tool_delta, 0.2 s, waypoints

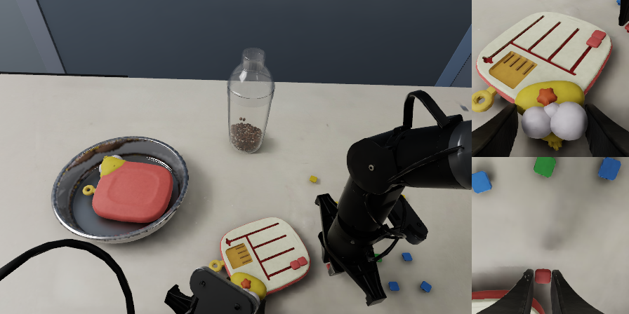R 177 478 219, 0 100 0, 25 0 -97, 12. L 31 486 169, 44 54 72, 85 1 -52, 56. Camera 509, 3 73 68, 100 -4 0

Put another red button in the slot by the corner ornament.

R472475476504497496488 L500500500500500500460
